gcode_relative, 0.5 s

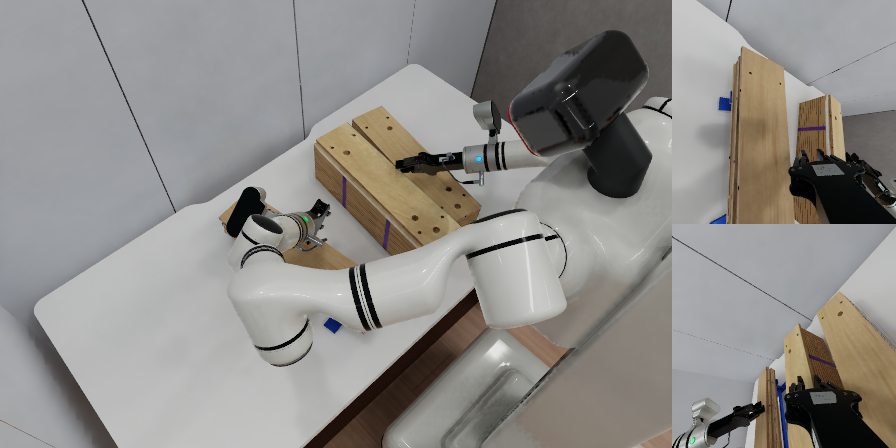R 376 -67 147, 76 52 -39, -5 -55 -83, 24. L 390 160 148, 29 -62 -73, 12 -73 67, 24. Camera -90 553 1032, 42 -38 -82, -67 -74 0

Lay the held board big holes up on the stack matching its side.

T1 G91 G1 X-0.2 Y-5.9 Z4.2 A0.1 B0.1 C-0.1 S23.8
T2 G91 G1 X0.0 Y11.1 Z-21.9 A0.0 B0.0 C0.0 S23.7
